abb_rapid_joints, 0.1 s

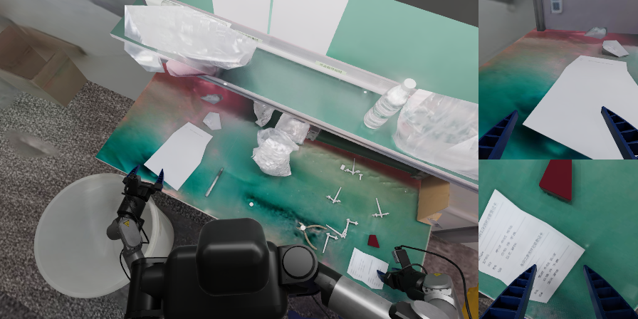R joints 102 -72 -40 -91 32 -42 4, -46 -619 41, 21 1 -98, 6 -100 0, 58. L joints 9 12 28 -119 -114 -50 -43, 434 321 75, 92 -26 -28, -26 -97 3, 102. Camera 57 -42 1172, 34 -2 -94, -7 -100 0
T_ROB_R: MoveAbsJ [101.9,-72.2,-39.7,-90.9,31.7,-41.9,3.6], vmax, fine, tool0;
T_ROB_R: g_MoveTo 57.8;
T_ROB_L: MoveAbsJ [9.1,12.2,28.3,-118.6,-113.7,-49.9,-42.7], vmax, fine, tool0;
T_ROB_L: g_MoveTo 102.2;

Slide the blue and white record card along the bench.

T_ROB_R: MoveAbsJ [105.0,-74.0,-40.9,-93.8,29.6,-37.6,11.8], vmax, fine, tool0;
T_ROB_R: g_MoveTo 58.3;
